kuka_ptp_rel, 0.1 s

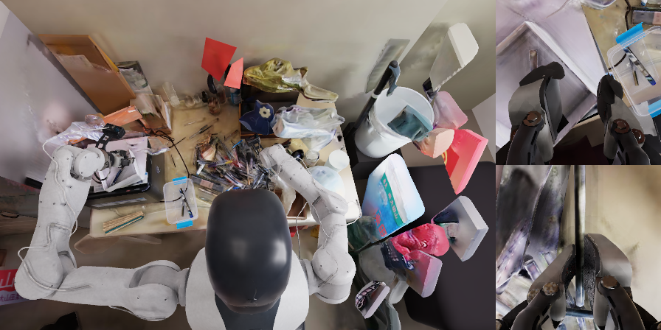R joints -31 -68 27 -67 -38 14 63, 550 -105 23, 36 16 -92, 43 -90 1, 6. L joints -53 -12 37 -91 -14 -11 -71, 459 429 339, 37 -20 -91, -36 -93 5, 26. Camera 55 -13 1265, 35 -2 -94, -7 -100 -1

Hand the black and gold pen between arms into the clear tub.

R: PTP_REL {A1 0.93, A2 1.12, A3 1.15, A4 -3.61, A5 1.07, A6 1.59, A7 2.78}
R: GRIP(0.0)
L: PTP_REL {A1 0.25, A2 -1.08, A3 -0.06, A4 -3.59, A5 -1.84, A6 6.69, A7 1.65}
L: GRIP(26.2)
